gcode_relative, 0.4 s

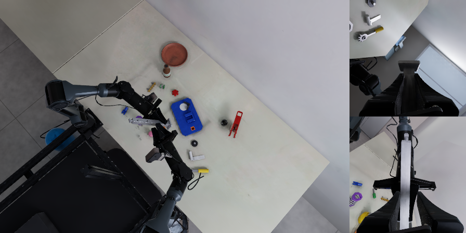R 212 -29 301, 25 97 -8, 63 -10 77, 29. L 254 -18 258, 16 -95 -25, 65 -9 75, 18. Camera 105 -255 1337, 18 20 -96, 73 -68 0

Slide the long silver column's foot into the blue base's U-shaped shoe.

T1 G91 G1 X-2.5 Y-8.2 Z1.1 A0.0 B0.0 C0.0 S28.5
T2 G91 G1 X-0.2 Y-0.1 Z0.4 A0.0 B0.0 C0.0 S0.0
